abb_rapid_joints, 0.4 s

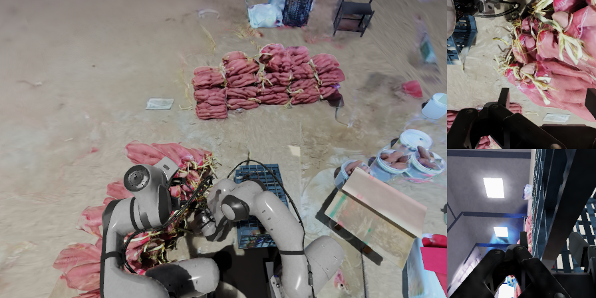R joints 34 71 19 -97 -87 69 76, 471 -48 313, 54 -84 3, 0 -4 -100, 54. L joints 4 -62 8 -161 3 125 7, 343 283 740, 45 -1 -90, 0 100 -1, 89. Camera -93 77 1508, 61 -3 -79, -7 -100 -1
T_ROB_R: MoveAbsJ [33.9,71.4,19.3,-96.9,-87.4,68.8,76.4], vmax, fine, tool0;
T_ROB_R: g_MoveTo 53.9;
T_ROB_L: MoveAbsJ [4.3,-62.1,8.0,-161.0,2.7,125.1,6.7], vmax, fine, tool0;
T_ROB_L: g_MoveTo 88.8;

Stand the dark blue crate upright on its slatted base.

T_ROB_R: MoveAbsJ [32.0,68.4,19.9,-101.2,-87.7,71.7,78.5], vmax, fine, tool0;
T_ROB_R: g_MoveTo 53.3;
